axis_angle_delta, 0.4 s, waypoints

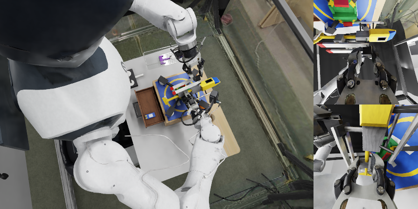R 371 -35 255, -2 95 -30, 20 -29 -94, 32. L 430 4 329, 18 -64 -74, 98 7 17, 26. Camera 145 -257 1072, 8 25 -96, 95 -32 0

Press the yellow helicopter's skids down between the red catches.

right position: 0.1 -3.8 1.1; rotation: -0.68 0.34 -0.65 0.2; gripper: 3.2
left position: -1.0 -0.5 1.6; rotation: 0.83 0.45 -0.33 7.2; gripper: 0.0
